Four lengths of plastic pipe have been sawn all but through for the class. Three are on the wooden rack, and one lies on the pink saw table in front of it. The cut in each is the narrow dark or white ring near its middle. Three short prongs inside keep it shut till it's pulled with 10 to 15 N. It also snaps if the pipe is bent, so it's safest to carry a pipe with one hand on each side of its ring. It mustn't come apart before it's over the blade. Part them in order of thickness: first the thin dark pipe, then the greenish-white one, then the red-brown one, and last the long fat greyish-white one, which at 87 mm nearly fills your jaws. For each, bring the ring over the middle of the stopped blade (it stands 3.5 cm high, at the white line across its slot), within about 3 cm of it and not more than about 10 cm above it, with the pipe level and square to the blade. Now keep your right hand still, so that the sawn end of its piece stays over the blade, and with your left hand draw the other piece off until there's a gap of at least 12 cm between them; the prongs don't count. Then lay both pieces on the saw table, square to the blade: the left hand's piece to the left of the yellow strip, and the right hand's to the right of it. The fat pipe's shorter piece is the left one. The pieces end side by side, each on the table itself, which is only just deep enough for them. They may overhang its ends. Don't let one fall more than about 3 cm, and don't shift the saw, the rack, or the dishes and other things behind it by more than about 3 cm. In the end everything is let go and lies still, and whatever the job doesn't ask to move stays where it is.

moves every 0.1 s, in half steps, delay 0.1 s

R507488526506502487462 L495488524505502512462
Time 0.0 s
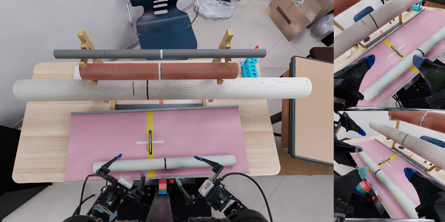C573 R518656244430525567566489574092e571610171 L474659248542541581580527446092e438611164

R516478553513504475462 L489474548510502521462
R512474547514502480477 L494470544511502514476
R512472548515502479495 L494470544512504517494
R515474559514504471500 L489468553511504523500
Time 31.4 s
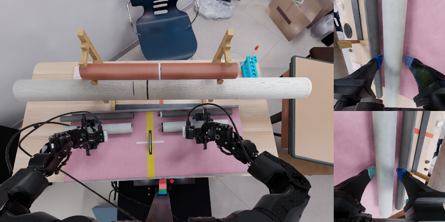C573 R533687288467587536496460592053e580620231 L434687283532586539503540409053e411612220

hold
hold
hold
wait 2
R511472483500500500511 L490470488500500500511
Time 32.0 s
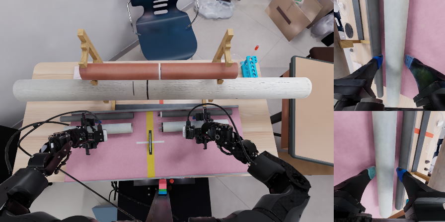C573 R533687288467587536496460592053e581619230 L433687284532586540503541409053e411611220

R521444468500500500511 L481440479500500500511
R513422493514502498523 L508424497513498504524
R497416519529504496518 L545420522529496505519
R487410529537506498509 L570416531534500504510
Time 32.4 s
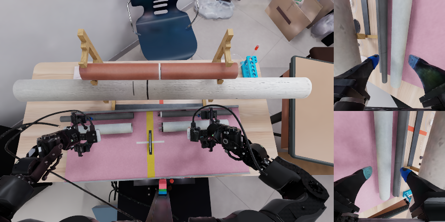C573 R536676286470585543497454589076e585614227 L431675284527584547505547412076e407604216

R490410529535506497500 L563416530533500505500
R493410528536506496500 L560416532534498504500
R492408530536506496500 L560414532534498504500
R493408532536506496500 L559410534536498505500
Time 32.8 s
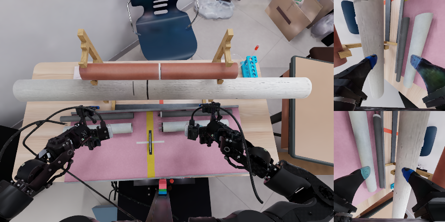C573 R534659292475573564499434575081e587611225 L442659290522572566504567426081e407601214

R495406533538506496500 L561408535538498505500
R495408531536506496500 L562410533536498505500
R494408530536506496500 L562410533536498505500
R493418537533506496500 L555420541534498504500
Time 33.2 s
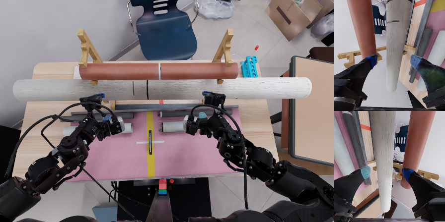C573 R534641299481555581499417556081e587610226 L452641297515554583502583445081e408604217

R488430541530504499500 L554432545530498502500
R493462541518504500500 L533462541519500503500
R496488534509502500500 L518488531508500502500
R498500526 L504502527e517524515
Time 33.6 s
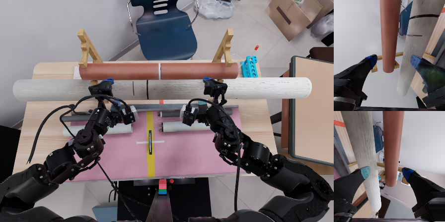C573 R532630307484541590500409541081e585612230 L461630305514539591502592461081e412612225

R498500521e487516507 L510504521e516522513
R498500517503502499500e487514507 L504502518503500499500
R499500515 L504502515
R496506512 L504502513
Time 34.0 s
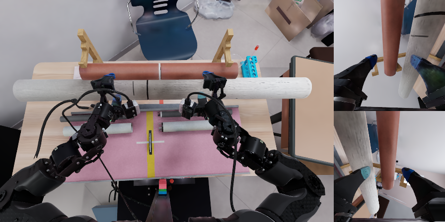C573 R532630311485539591500408539081e583614232 L462631309513538592501592462081e415615227

R499502515 L506500514
R498500513 L504500513
R499498506 L504500506
hold
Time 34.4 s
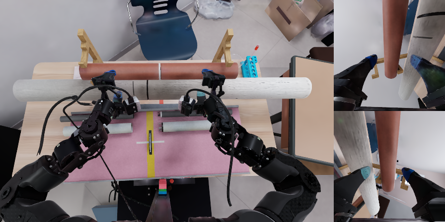C573 R532631313486539591500408539081e582615234 L462630312513537592502593462081e416616229

L504502500
L504502500
hold
hold
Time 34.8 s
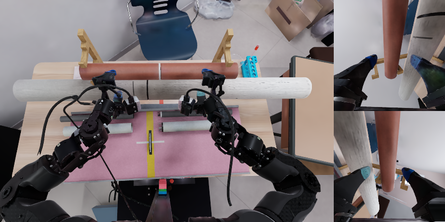C573 R532630313486539591500408539081e581615234 L462631312513537592501593462081e416616230

hold
R494508521503500499500 L507506521502500501500
R490512538 L511512537
R492514538502500501500 L508514538502500501500
R495510531 L504512531
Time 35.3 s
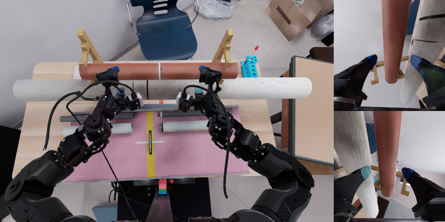C573 R530632318485538591499408538081e579616236 L464632317513536592500593463081e419618232

R499508520 L502508519
R499504515 L502506514
R498504517 L501506516
R496504516 L503506517
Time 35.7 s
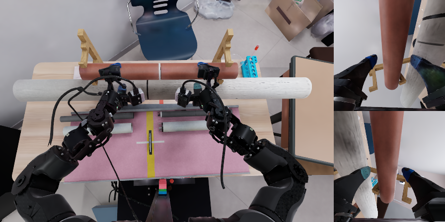C573 R529634322485538591499407538081e577617239 L465634321513536592500593463081e421619235

R499504515 L501504516
R499504515 L500504513
R499504515 L500504513
R498504513 L501504512
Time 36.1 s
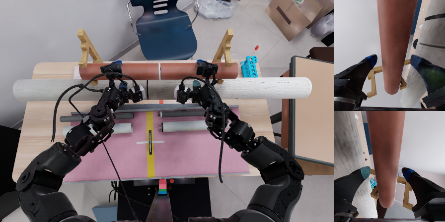C573 R529635325485538591499408538081e576618240 L465635324513537592500593463081e423619237

R499502506502500501460 L501500507500500500460
R499500502502500501460 L501498503500500500460
R499500502500500500460 L502498501501500498460
R500500500500500500460 L500500500501500498460
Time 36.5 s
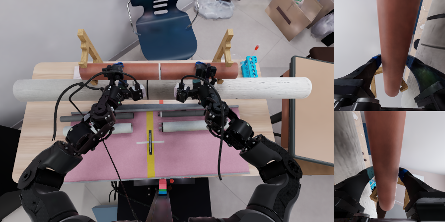C573 R529635326485537592500407538057e575618241 L465635325513536592500593463056e423619237

R500498500500500500460 L500500500500500500460
R500500500500500500460 L500500500500500500460
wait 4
R500486500 L501488498
R498474499 L501474498
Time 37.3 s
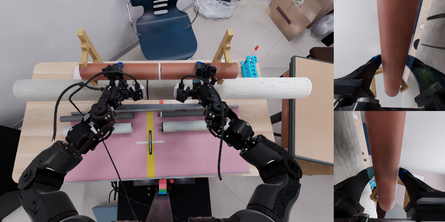C573 R529635326485537591500407538057e575618241 L465635325513537592500593463056e423619238

R498466495 L502470496
R499464493 L501466494
R496476496 L501476494
R498486499 L501484498
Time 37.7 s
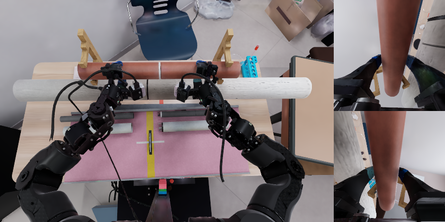C573 R529632325485539591499408539057e576617241 L465632324512538592500592462056e423618238

R498492499 L503490499
R500492500 L502490501
R499492502 L502492501
R497492501 L500492500
R500494500 L500494500
R500496500 L502494501
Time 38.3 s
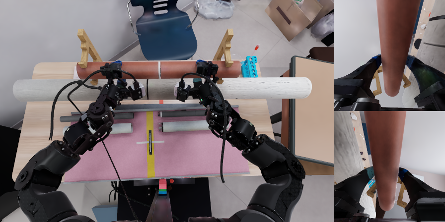C573 R529631325485538591499408538057e576616241 L465631324512537592500593463056e423618238

hold
hold
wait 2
R498496486 L501496485
R499492470 L502494470
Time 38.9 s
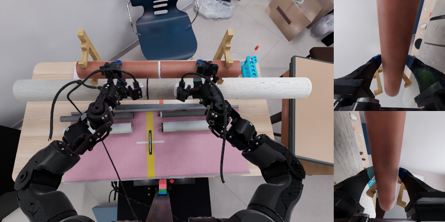C573 R529630325485537592499407538057e576616241 L465630323512536592500593463056e422618237

R498500445493500501490 L503498445494502499490
R499504430488500501490 L502506429487502498490
R496502451491498500490 L503504450490502497490
R497512453485498499490 L503514450483500498490
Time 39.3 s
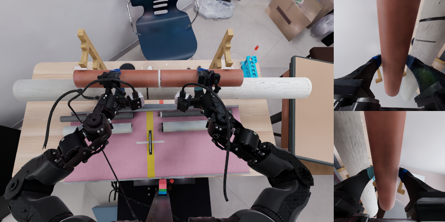C573 R529629315485541590499409541057e579616237 L465629314512540591499592460056e418617233

R497524438476500499490 L498522436476500499490
R495524439477500502490 L501524436476502499490
R493536447475498501490 L497534443476500499490
R490550448473498500490 L495548444471500499490
